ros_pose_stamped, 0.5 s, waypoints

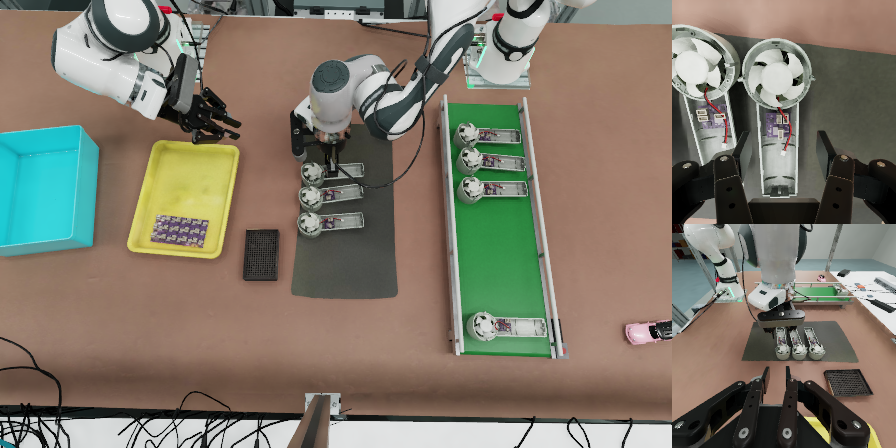R 387 -214 238, 1 75 -66, 100 -2 0, 29. L 385 7 78, -1 -2 -100, -100 -10 1, 58. Camera 885 23 1039, -32 0 -95, -2 100 1
right_pose: {position: {x: 0.3869, y: -0.2139, z: 0.2378}, orientation: {x: -0.650, y: -0.640, z: -0.294, w: 0.287}}
right_gripper: {position: 0.0290}
left_pose: {position: {x: 0.3845, y: 0.0071, z: 0.0776}, orientation: {x: 0.740, y: -0.673, z: 0.001, w: 0.010}}
left_gripper: {position: 0.0580}

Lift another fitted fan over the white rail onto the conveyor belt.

right_pose: {position: {x: 0.3867, y: -0.2140, z: 0.2378}, orientation: {x: -0.650, y: -0.640, z: -0.293, w: 0.287}}
right_gripper: {position: 0.0292}
left_pose: {position: {x: 0.3887, y: 0.0083, z: 0.0746}, orientation: {x: 0.741, y: -0.672, z: -0.001, w: -0.001}}
left_gripper: {position: 0.0582}
